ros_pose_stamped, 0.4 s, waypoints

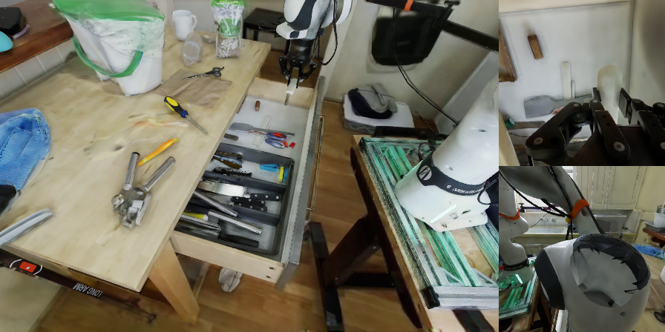R 314 -454 -16, 0 2 -100, -94 34 1, 29. Camera 498 367 448, -4 -66 -75, -100 -1 6
pose: {position: {x: 0.3137, y: -0.4541, z: -0.0156}, orientation: {x: -0.575, y: 0.818, z: 0.009, w: 0.006}}
gripper: {position: 0.0288}

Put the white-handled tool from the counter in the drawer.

pose: {position: {x: 0.3125, y: -0.5058, z: -0.0643}, orientation: {x: -0.580, y: 0.814, z: 0.000, w: 0.000}}
gripper: {position: 0.0003}
